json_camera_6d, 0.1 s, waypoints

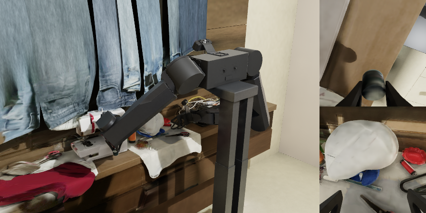R 99 73 2089, -77 13 63, 58 -29 77, 81. L -226 222 1832, 3 92 39, 88 16 -46, 28. Camera 906, 0 -94 -34
{"right": {"position": [0.099, 0.073, 2.089], "rotation": [-0.279, -0.949, -0.145, 0.577, -0.286, 0.765], "gripper": 0.081}, "left": {"position": [-0.226, 0.222, 1.832], "rotation": [0.482, -0.358, 0.799, 0.875, 0.163, -0.455], "gripper": 0.028}}

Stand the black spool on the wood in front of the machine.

{"right": {"position": [0.099, 0.073, 2.089], "rotation": [-0.282, -0.949, -0.139, 0.573, -0.283, 0.769], "gripper": 0.082}, "left": {"position": [-0.231, 0.236, 1.835], "rotation": [0.479, -0.348, 0.806, 0.877, 0.162, -0.452], "gripper": 0.025}}
